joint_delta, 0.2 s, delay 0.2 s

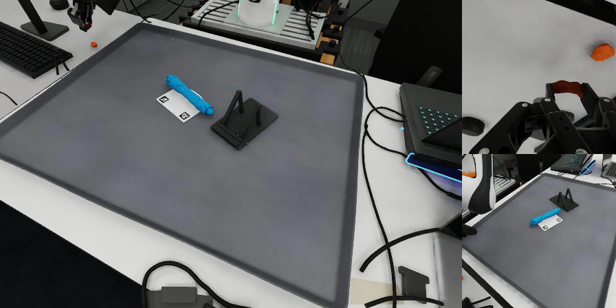R joints 15 41 -53 -130 30 171 17, 412 -451 44, -1 -49 -87, 95 26 -15, 36. Camera 903 304 414, -52 -23 -83, -43 90 2

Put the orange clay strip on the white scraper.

R582450466471464453491464
